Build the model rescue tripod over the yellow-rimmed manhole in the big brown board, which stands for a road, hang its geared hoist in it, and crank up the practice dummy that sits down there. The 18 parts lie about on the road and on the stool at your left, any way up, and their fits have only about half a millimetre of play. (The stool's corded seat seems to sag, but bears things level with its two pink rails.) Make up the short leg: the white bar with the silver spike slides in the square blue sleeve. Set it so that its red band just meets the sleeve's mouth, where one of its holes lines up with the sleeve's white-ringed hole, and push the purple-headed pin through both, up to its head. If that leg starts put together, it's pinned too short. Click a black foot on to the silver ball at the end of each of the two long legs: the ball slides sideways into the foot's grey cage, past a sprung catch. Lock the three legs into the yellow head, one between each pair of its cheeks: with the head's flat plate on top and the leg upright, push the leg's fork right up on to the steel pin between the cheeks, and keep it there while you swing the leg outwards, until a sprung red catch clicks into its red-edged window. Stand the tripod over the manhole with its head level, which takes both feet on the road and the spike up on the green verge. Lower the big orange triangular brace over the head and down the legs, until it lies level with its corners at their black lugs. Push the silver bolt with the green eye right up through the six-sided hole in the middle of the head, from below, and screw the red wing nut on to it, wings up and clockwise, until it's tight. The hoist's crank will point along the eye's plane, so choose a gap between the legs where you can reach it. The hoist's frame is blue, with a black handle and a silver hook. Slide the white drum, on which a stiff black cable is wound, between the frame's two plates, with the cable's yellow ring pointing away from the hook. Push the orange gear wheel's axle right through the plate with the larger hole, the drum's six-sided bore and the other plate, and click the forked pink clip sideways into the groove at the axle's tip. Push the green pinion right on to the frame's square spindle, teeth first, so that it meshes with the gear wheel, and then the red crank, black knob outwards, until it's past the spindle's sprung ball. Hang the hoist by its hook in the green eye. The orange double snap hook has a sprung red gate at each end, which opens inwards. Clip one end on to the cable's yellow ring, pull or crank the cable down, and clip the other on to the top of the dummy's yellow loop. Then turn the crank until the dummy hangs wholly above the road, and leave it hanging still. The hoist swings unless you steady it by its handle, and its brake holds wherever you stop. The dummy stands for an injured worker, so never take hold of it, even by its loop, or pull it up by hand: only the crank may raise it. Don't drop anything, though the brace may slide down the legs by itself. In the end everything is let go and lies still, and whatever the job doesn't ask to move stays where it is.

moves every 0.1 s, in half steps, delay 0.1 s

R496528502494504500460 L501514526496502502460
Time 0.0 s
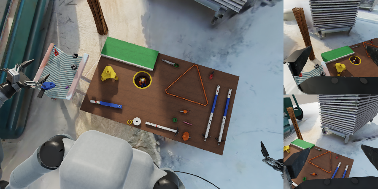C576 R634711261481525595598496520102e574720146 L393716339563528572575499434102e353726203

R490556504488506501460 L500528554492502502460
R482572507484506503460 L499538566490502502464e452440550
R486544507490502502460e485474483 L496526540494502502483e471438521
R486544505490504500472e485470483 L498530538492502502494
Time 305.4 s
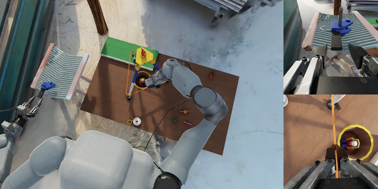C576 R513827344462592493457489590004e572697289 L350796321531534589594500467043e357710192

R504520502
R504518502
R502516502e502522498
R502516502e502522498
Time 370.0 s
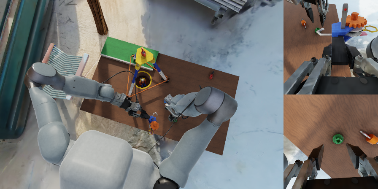C576 R556834293506599487575504566048e568672286 L512816294579549462465486408024e386716324

R508508498500496494500
R508508500500496494500e506512502
R508506502500496494500e508512500
R504502500
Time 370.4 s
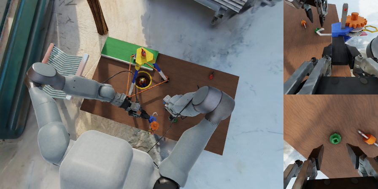C576 R558835293511599487573501568048e567673287 L512816294579549462465486408024e386716324

hold
hold
hold
R504506500500504498500
R504510500500506498500
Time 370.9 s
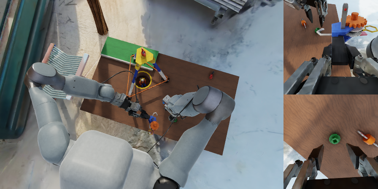C576 R558836293512598487574500568048e568675287 L512816294579549462465486408024e386716324

R502512500500506498500
R502512500500506498500
R502514500500506500500
R502514500
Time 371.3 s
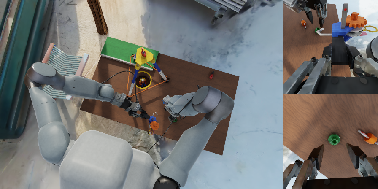C576 R558838293512598487576500565048e568677288 L512816294579549462465486408024e386716324

R502512500500504500500
R500514500
R500512500
R500512500
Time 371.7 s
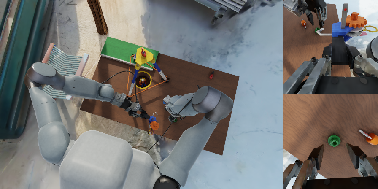C576 R559841292512598486577500564048e569679288 L512816294579549462465486408024e386716324

R502514500
R502514500
R502514500
R502514500
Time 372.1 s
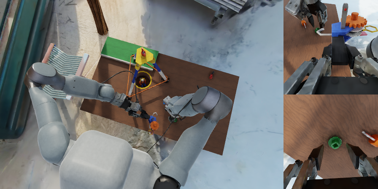C576 R559843292512598486577500564048e569682288 L512816294579549462465486408024e386716324

R502512500e510516498
R504512500e510516498
R502514498
R502514498
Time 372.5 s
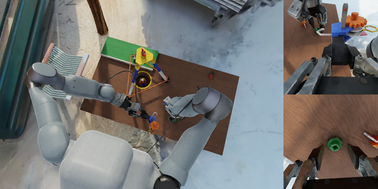C576 R559846292512598486577500564048e570684288 L512816294579549462465486408024e386716324

R500508500500502500460
R500502504500502500460
R500500504500500500461
R500500500500500500472
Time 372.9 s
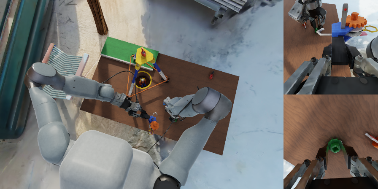C576 R559846292512598486577500563029e570685288 L512816294579549462465486408024e386716324

R500500500500500500472
R500500500500500500472
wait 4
R500470498502500502490
R498440496502498504490
R498430496
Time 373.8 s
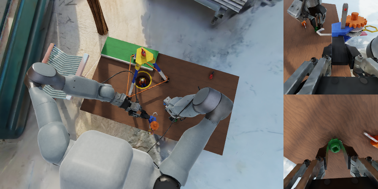C576 R559841292511599488577500564029e572680286 L512816294579549462465486408024e386716324

R495430488507494514490
R493428480513490523490
R499450478511494516490
R493454478509492516490 L524516505506500504490
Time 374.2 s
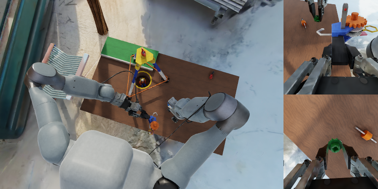C576 R558828290499600496572504569029e579665274 L513817294578550463465486407024e389717325

R489444480511490522490 L550532508510500510490
R497450484511494518490 L548526506510502508490
R495450482511494518490 L548524508510500506490
R491442480511490522490 L556532509514498507490
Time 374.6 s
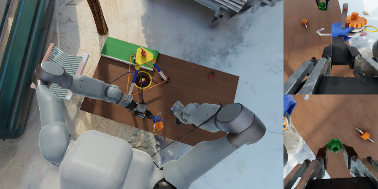C576 R557819288488599502567507574029e584658264 L521822295576556466465490407024e397719328

R495450484509494518490 L550522504512500505490
R498476492504498508490e518488459 L550518502510500504490e540522504
R498494496e511500481 L550520508512498505490e542526502
R498500498 L552516502512500503490
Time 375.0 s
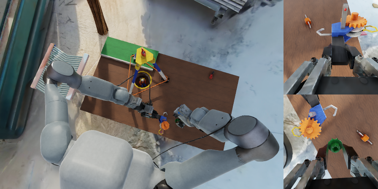C576 R557813286480598506565508576029e587654255 L532826295573562471466497406024e406722330

L530506503506500502490
L524506503506500502490
L524508505506498502490
L528504499506500502490
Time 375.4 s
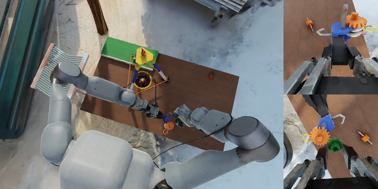C576 R557813286480598506564508576029e588654255 L539827295573564474466501406024e412724330

L520506501
L518502503504500500490
L514504505
L512504503504498502490
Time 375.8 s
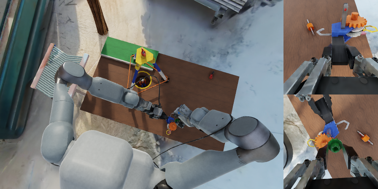C576 R557813286480598506564509576029e588654255 L542828295572565476466503406024e416725330

L510502504
L512500499
L512500499502500500490
L508502502
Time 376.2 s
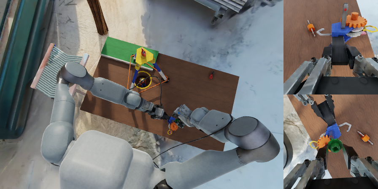C576 R557813286480598506564509576029e588654255 L544829295572566477466504406024e418726330

L504502504
L500502504
hold
hold
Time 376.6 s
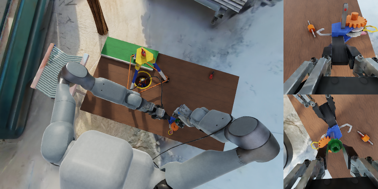C576 R557813286480598506565508576029e588654255 L545829295572566477466504406024e419726330

hold
R496500498500500498490
R492502496498500496490
R490504498
R494506500
R498504500
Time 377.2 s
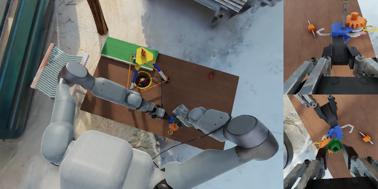C576 R556813286481598505564508576029e587654256 L545829295572566478466505406024e419726330

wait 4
R502502502
hold
hold
hold
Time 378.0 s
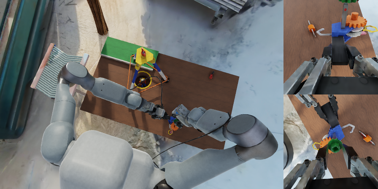C576 R556814286482598505565508576029e587655257 L545829295572566478466505406024e419726330

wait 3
R498506502
R496510504
R496508502
R496508502502498500490
R496510502
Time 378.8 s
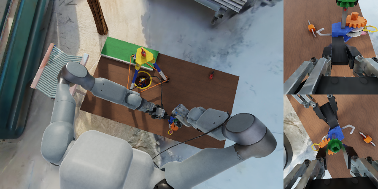C576 R555815287482598505564508576029e587656258 L545829295572566478466505406024e419726330

R496508500
R496510500498502502490
R496512502498506502490
R498508502
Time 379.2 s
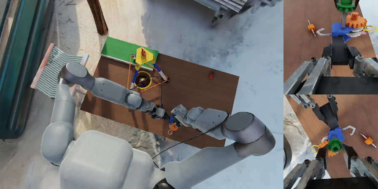C576 R554817287481598505565509575029e588658259 L545829295572566478466505406024e419726330

R498508500496510502490
R496510500492518504490
R496512502492522504490
R496512502492522504490
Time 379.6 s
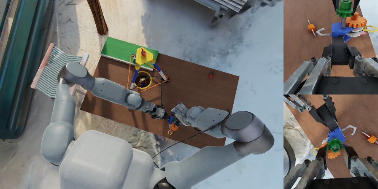C576 R553819287479598503574514565029e589661260 L545829295572566478466505406024e419726330

R496512500492522504490
R496512500492522504490e520522489
R496512502494520504490e518522491
R496512502496516504490
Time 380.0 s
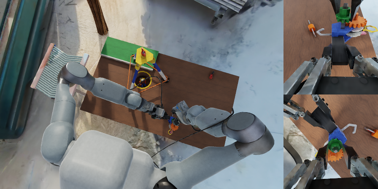C576 R552822288477597502583519553029e591664260 L544829295572566478466505406024e419726330

R496512502498508502490
R496512502
R498510500
R498510500
